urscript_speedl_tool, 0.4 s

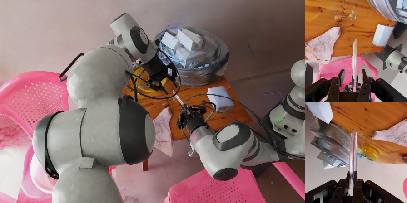R 134 745 531, -22 35 91, -80 47 -37, 10. L 75 707 601, 55 81 -18, 80 -45 41, 44. Camera 947, 0 80 60, 100 0 0

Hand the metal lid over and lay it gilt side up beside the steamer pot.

speedl(in_tool([0.000, 0.000, 0.000, 0.00, 0.00, 0.00]), a=5) # right
rq_move(255) # right
speedl(in_tool([-0.005, -0.019, 0.085, -0.01, 0.00, 0.01]), a=5) # left
rq_move(165) # left
